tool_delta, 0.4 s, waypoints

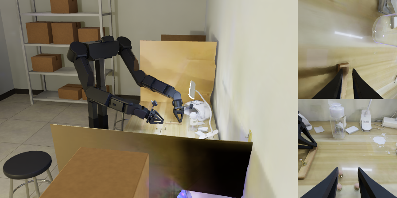R 82 727 1586, 91 38 -13, -14 -2 -99, 34. L 212 774 1691, 14 86 -48, 1 -49 -87, 17. Camera 797, 0 34 94, 100 0 0

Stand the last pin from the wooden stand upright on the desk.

R486382520511497498502 L499498501501499499499
